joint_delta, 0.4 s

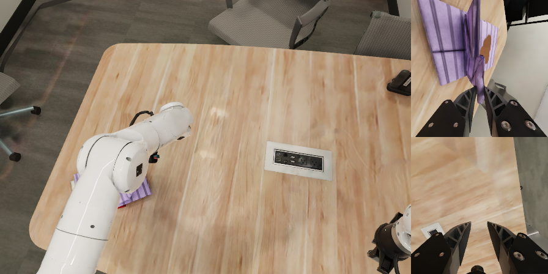R joints 83 -51 -118 -107 -124 -6 -52, 293 -439 236, 0 0 -100, -94 34 0, 33. L joints -11 -94 83 -55 -35 -24 -79, 457 310 119, -26 72 -65, -43 52 74, 12. Camera 90 -53 1054, 45 10 -89, 21 -98 0

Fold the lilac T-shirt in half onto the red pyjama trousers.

R500500500500500500500501 L549472528569463486495518
